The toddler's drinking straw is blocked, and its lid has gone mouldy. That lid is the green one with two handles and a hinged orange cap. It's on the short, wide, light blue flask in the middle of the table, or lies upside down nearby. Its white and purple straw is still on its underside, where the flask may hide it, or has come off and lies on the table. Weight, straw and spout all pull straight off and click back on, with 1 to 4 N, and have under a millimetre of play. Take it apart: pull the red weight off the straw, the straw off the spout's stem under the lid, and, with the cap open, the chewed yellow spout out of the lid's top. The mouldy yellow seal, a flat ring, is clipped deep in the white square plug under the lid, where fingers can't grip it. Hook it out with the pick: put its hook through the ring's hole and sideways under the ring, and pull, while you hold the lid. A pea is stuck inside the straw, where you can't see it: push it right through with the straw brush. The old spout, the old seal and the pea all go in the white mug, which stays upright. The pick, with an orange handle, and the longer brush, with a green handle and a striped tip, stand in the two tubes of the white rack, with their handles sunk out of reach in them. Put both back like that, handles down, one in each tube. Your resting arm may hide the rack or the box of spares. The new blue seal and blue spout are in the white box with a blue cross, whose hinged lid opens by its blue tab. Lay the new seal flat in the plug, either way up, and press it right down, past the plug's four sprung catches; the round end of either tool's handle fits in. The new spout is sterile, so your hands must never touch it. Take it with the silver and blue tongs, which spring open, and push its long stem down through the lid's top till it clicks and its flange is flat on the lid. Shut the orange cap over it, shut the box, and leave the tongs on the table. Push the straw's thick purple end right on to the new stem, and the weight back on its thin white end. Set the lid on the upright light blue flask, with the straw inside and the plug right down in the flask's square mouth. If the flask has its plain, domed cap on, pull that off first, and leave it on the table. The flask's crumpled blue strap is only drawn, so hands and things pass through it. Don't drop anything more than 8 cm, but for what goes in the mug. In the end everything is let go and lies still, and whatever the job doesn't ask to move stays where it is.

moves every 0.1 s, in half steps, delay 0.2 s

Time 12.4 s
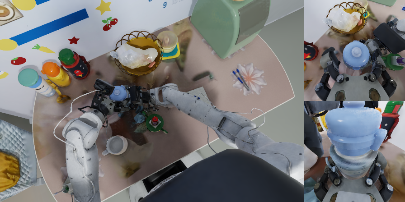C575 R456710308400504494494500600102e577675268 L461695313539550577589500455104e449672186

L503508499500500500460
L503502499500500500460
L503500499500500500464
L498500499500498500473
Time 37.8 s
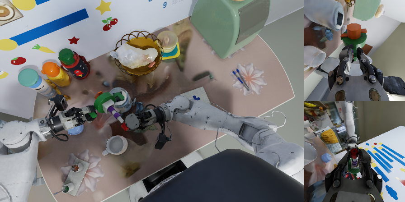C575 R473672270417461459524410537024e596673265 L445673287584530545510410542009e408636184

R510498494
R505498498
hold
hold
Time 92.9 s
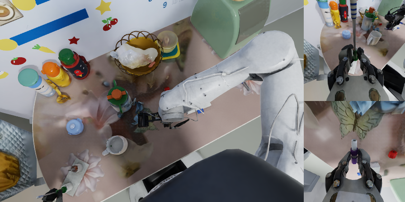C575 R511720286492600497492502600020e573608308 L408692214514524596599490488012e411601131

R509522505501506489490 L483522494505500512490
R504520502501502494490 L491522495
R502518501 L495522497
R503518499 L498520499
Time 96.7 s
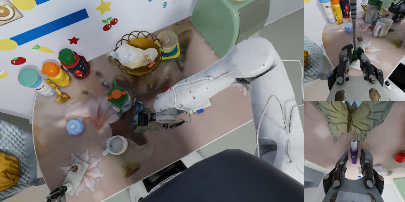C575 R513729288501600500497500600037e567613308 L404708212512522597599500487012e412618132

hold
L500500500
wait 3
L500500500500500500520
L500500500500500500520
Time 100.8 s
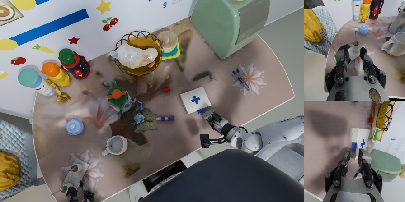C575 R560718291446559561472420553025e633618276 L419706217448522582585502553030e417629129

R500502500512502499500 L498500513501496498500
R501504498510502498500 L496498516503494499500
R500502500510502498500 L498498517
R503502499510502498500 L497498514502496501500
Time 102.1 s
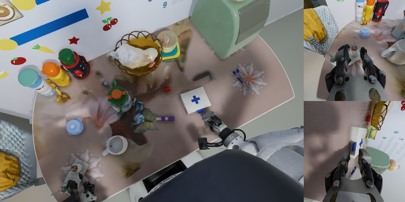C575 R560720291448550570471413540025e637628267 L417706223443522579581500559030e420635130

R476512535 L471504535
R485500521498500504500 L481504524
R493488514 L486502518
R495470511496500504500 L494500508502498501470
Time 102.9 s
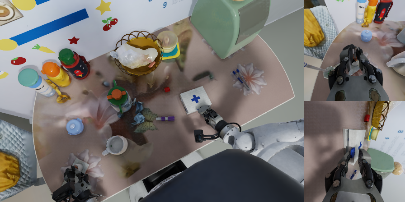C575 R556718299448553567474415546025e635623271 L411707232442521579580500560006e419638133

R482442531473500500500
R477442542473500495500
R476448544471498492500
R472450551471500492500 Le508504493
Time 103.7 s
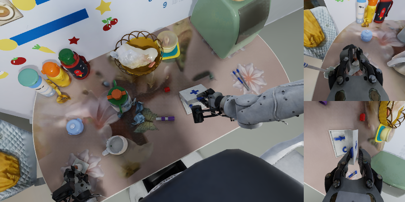C575 R551703311457582538471448580025e618584286 L410707232442521579581501559005e420638132

R471478571471504490500
R471488566473504491500
R476494557477504493500
R485498539483502494500
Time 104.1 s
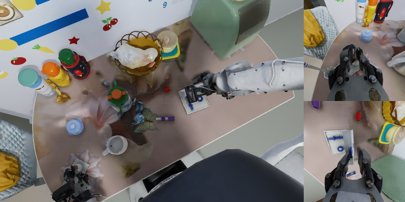C575 R547699322465592518470470591025e616581286 L410707232442521579580501559005e420638132

R487502529485502495500
R487506525485502495500
R489504526489502495500
R492504521493500496500
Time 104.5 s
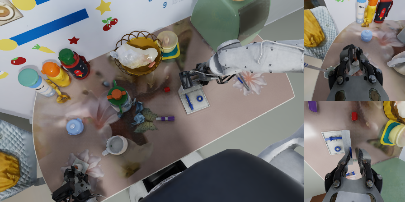C575 R544698330469595506471485595025e609583292 L410707232442521579580501559005e420638132

R493504514492500498500
R492504512492500498500
R492502512493500496500
R494502512493500496500
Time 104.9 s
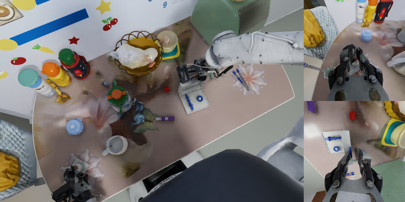C575 R543699333472596499471492595025e603584296 L410707232442521579580501559005e420638132

R493502514495500497500
R494502508
R495500502
R496500500
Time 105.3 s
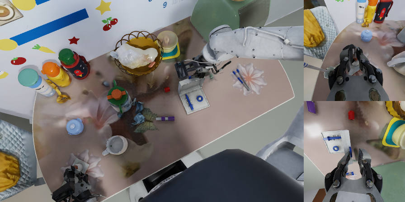C575 R542700335474596495471497596025e599584298 L410707232442521579580501559005e420638132

R496498500
R496498500
R496498500
R496498500
R496498500
R496498500
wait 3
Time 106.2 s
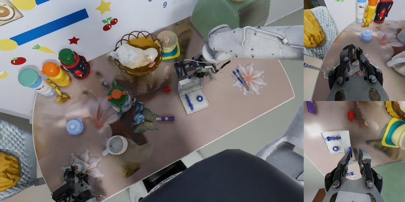C575 R542700336474596495471497596025e599584298 L410707232442521579580501559005e419637132

R505484498 L500470500
R510466498 L500438500
R513456500 L498416504
R513454502504502502500 L500414504
R510466503 L494420508504498497496
R506478501 L487426512504496496496
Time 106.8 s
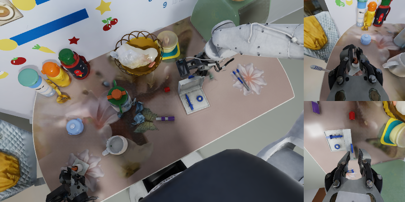C575 R543694335474596495471497596025e601581296 L410696232442522578580501560005e417630131

R506488501502504501500 L469448522508490488496
R506490501503506499500 L454470533512484481496
R506490501504506500500 L445482542516480477496
R505488503504506500500 L443486547517480475496
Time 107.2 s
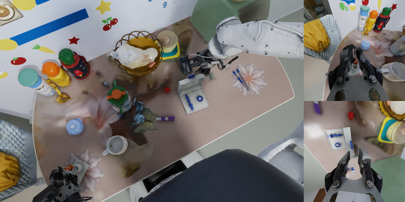C575 R544689336473596497473495596025e604579293 L406686234439525575576492565005e414623131

R506490501504506500500 L445488546517480475496
R506490501504504500500 L452484545518480473496e510540507
R505492498502504501500 L462486544519480471496e512542508
R504492500502506501500 L467488539517480471496
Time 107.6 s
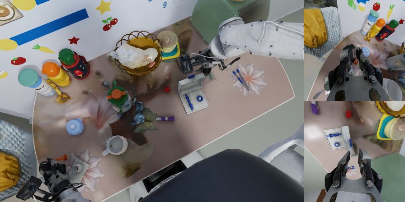C575 R545687336473596501477492597025e606578291 L396686242434531568562471573005e414628133

R504492500 L476490539514482471496
R504492497502504501500 L480486539514484471496
R504494497 L491492536512484468496
R504496497502504501500 L497492532510484467496
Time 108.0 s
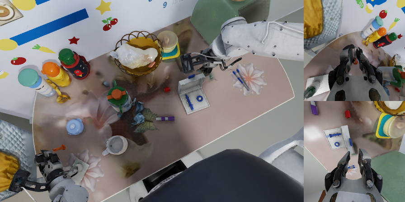C575 R546686336473596503480491597025e607577290 L391686249433540562543452577005e416636136

R503496499 L510496530508486466496
R501498498501502503500 L518498527506486465496
R499498497 L527502523504488466496
L527500518503490472496e496514525
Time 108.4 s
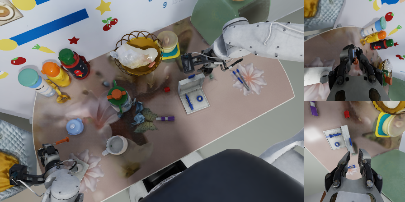C575 R546685336472596505482490598025e608576289 L393688254439554557520440578005e419644140

L519498512503494481496e486494520
R500500500 L513494509499498488496
R501498498 L516498504499498488496
R501498498 L515496505501496489496e487492512
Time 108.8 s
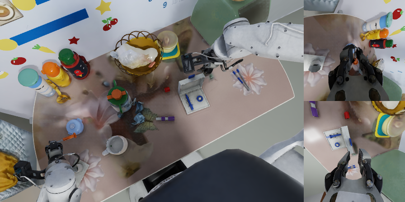C575 R546685336472596505482489598025e609576288 L399690257447565554503438578005e419648144

R500500500 L512498504499498493496e481482511
R500502500500502500500 L508494506500500496496
R500500500 L509496505501498494496
R499500497 L510498503501498494496e484484510
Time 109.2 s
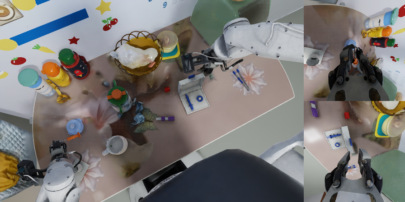C575 R546684336471596505482489598025e609576288 L403691257452570553496438579005e418647146

L510496503500500496496e478474509
L499492502
L498492504
L497494501
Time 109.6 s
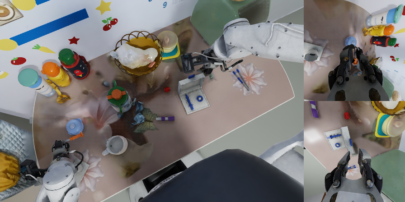C575 R546684336471596505483489598025e609576288 L405692257455573552492439579005e416645147

L497494501
L497494501
L498494504
L498494504
L497496501
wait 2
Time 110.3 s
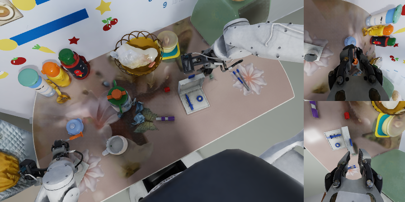C575 R546684336472596506483489598025e609576288 L405691257455572552493439579005e416645147

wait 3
R500500500501500503500 L530506499495498484496
R498500499 L560516497491496469496
L543506504497498479496
R498502499 L541508498494498481496e486486515
R498502499499498502500 L559514490489498472496e478480520
L544506493493500483496
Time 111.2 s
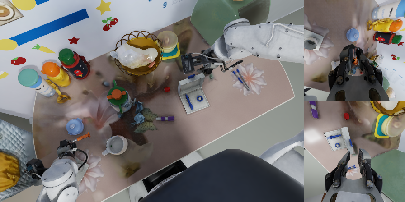C575 R546684336471595506483489598025e609576288 L414694257466581548482445581005e417647149

R497502501 L547506492493500483496
R497502501497500501500 L565512486489500474496e486486520
R498504499 L557508489489500477496e479476519
R498504499 L548506484488500483496
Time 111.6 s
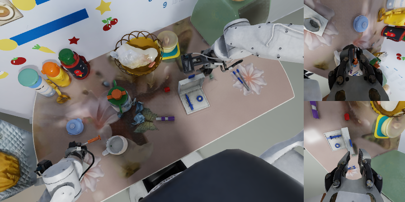C575 R545684336470595505482489598025e609576288 L426697254481589541472455585005e414645152

R497504501499498502500 L559508481486500479496
L560508483488502478496e485482517
L556506482490502479496e481472515
R498504499497498501500 L556506473486502479496
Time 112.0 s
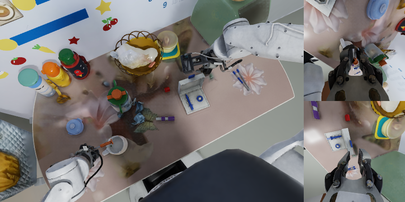C575 R545685336469595504482490598025e609577289 L438699250496594533465468588005e412643155

R498504499 L557506475485502481496
R499504502 L557506475485500481496
R499504502500498500500 L564508472484500478496e487482521
R500506500 L556508474485500481496e483476520
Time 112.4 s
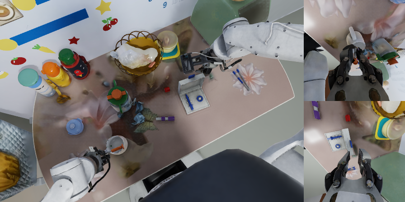C575 R544685336469595503481490598025e609577289 L450700244510597523462483591005e410640158

R500506500497496501500 L548510471481500484496
R500506500 L557514468480498481496
R501506503 L551514474484496483496
R502508501498496499500 L549522473480494486496e497498523
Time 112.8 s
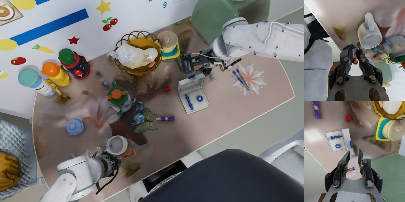C575 R544686336469595502479491597025e608578290 L463702238525596511460500592005e408639162

R502510501497494496500 L554532469476490486496e498500530
R500508500 L539526477480492490496
R500510500497496496500 L531538482481490493496
R500512500497496496500 L530554484479484496496
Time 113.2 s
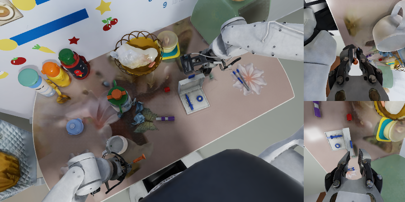C575 R545687336470595500476493597025e607579291 L473706232535594499456517588005e409640166

R500510500497496496500 L528552480481486497496e508514524
R499508497 L519548485485490499496e504506522
R500508500499496497500 L508546493489492504496
R500508500 L507544495490492502496
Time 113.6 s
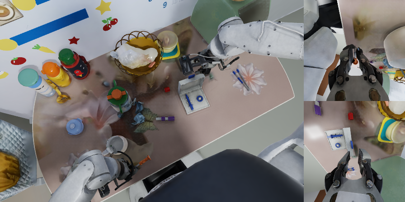C575 R544689336472596497474495596025e605579292 L479715229538592491448529580005e411644169

R500506500499498497500 L508534493493494501496
L504528496
L505524498497498501496e499496515
L504520497e496494516
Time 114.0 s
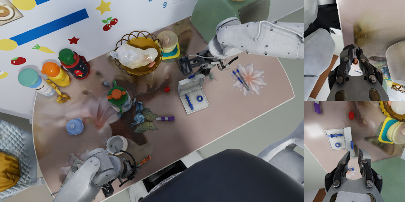C575 R544690335473596496472496596025e604579293 L480723228537592488444532576005e412646172

L498516499
L500514500
Re488492501 L502510501
Re488490501 L503510499
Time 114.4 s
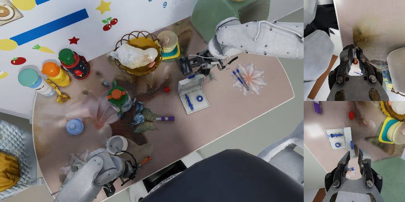C575 R544690335473596496472496596025e603579293 L480727228537592487443533575005e412646173

L501514498
L501512498
L503506499498500499514e497494510
L503502499498500499514e497494510
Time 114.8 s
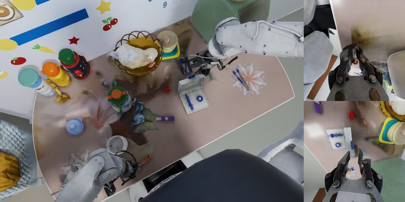C575 R544690335474596496472496596025e602578294 L480729228537592488443533575005e413646174

L499500502500500500511
hold
hold
hold
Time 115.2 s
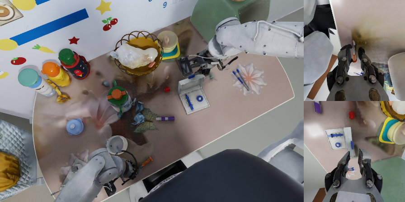C575 R544690335474596496472496596025e602578294 L481729227537592487443534575018e412646174

hold
hold
hold
hold
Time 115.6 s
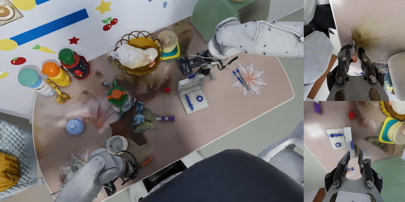C575 R544690335474596496472496596025e602578294 L481729227537592487443534575018e412646174

hold
hold
hold
hold
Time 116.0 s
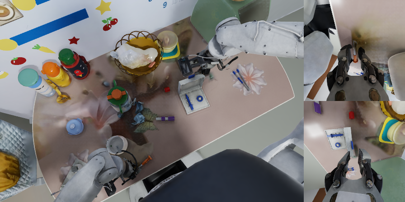C575 R544690335474596496472496596025e602578294 L481729228537592487443534575018e412646174

hold
hold
hold
hold
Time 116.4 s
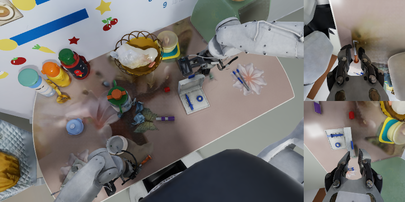C575 R544690335474596496472496596025e602578294 L481729228537592487443534575018e412646174

hold
L489474504
L478448507500502500500
L476442512508508502516
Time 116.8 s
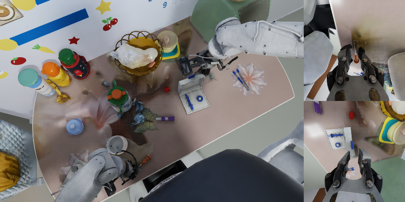C575 R544690335474596496472496596025e602578294 L481728227537592487443534575018e412645174

L483448512513514502516
L492458507517522502510
L496466507521526502500
L500470504526528502500
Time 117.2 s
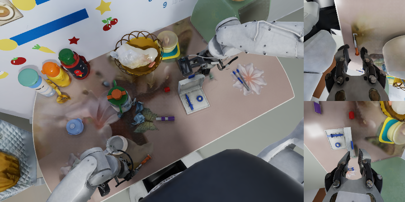C575 R544690335474596496472496596025e602578294 L477718229536593489449530581033e409641173

L500472504526528502500
L501472507526528502500
L499474511529526501500
L496474512530526502500
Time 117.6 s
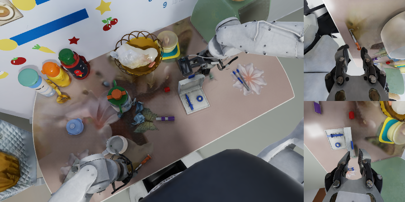C575 R544690335474596496472496596025e602578294 L477713230533594498467513593033e407637170

L496476512529524504500
L496476516529524504500
L494478517529524504500e492474476
L492478521531520505500e493472474
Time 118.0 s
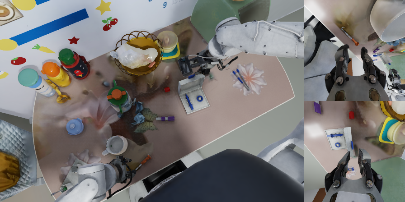C575 R544690335474596496472496596025e602578294 L476708234532594513485491598033e406634164

L488480523531520505500
L489480526533520506500
L488482528532518507500
L489482530532514507500
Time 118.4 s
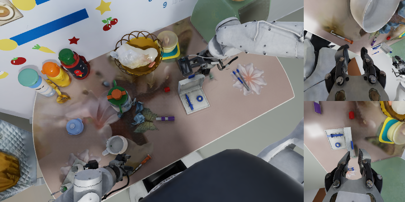C575 R544690335474596496472496596025e602578294 L474704239533590530501468595033e405630159

L487482534534514508500
L487486534533512510500
L486486536532510512500
L488488537533510514500
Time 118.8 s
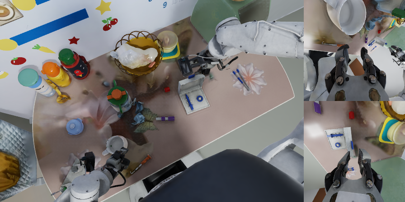C575 R544690335474596496472496596025e602578294 L471700247531582548515446583033e405627155

L485490537532508516500
L485494537531506518500
L486494540531504518500
L492496538529502522500
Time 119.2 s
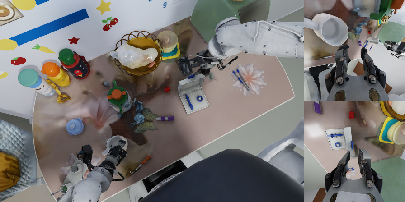C575 R544690335474596496472496596025e602578294 L468697256526571566527429565033e405627154

L492498538528502523500
L498498535526500524500
L496502534524498528500
L502502532521500529500
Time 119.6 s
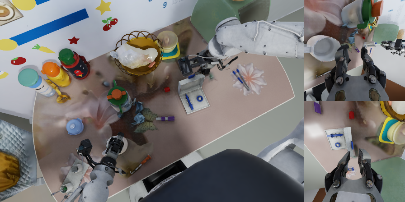C575 R544690335474596496472496596025e602578294 L465695265516558580541422548033e406631157

L499504529519498530500
L500504527517498533500
L503506524516498535500
L506504523514498534500e525546526
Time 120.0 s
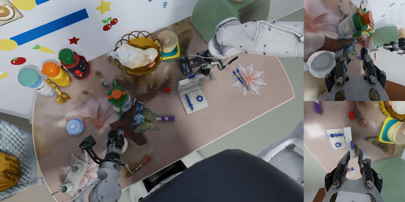C575 R544690335474596496472496596025e602578294 L463695273503547588558427536033e408638163

L507506522512498533500e526544524
L505506521511496535500
L505506521511498537500
L509508518506500537500
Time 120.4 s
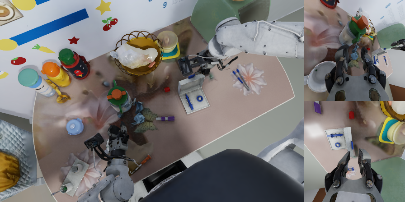C575 R544690335474596496472496596025e602578294 L463695278490536593575442531034e412646169

L505508516505500538500
L506504519505500538500
L507504517503500538500
L505500512503502521500
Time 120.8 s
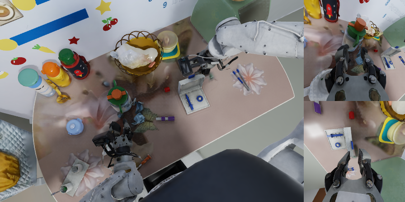C575 R544690335474596496472496596025e602578294 L463696281480527594588463529033e416651176

L504502509502502519500
L504502511500502527500
L506502510501502525500
L504492518502506535500e506424635
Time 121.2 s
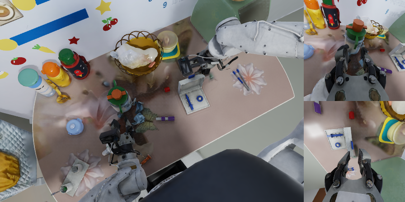C575 R544690335474596496472496596025e602578294 L464697283476523594593479529034e418651184

L506492519502508537500
L508494515502506528500
L504494509502504514500
L503498504
